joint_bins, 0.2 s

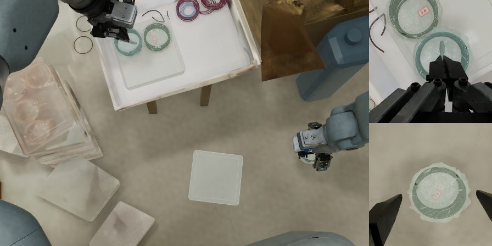R joints 17 43 -129 93 51 -16 0, 245 -365 47, 0 0 -100, 99 -17 0, 87. L joints -39 -76 105 -53 -53 -10 68, 575 51 378, -16 -29 -94, -86 50 0, 3. Camera 139 45 1330, 22 -6 -97, -29 -96 0

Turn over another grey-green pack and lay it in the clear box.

125 129 129 126 129 129 128 212 134 129 123 129 133 129 127 0
